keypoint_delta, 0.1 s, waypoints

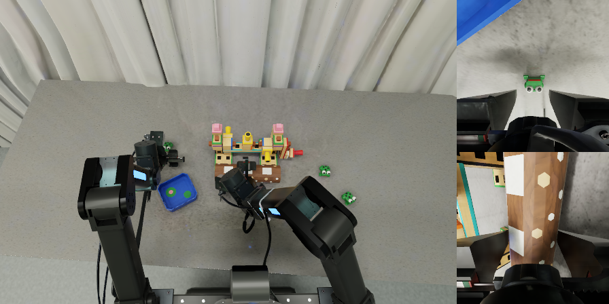R 44 882 340, 4 72 70, -1 70 -72, 62. L -249 892 428, 3 71 70, -100 0 4, 48. Camera 936, -2 90 43, 100 2 0

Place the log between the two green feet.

R496506507502521475503466536 L501500500494500500503500501
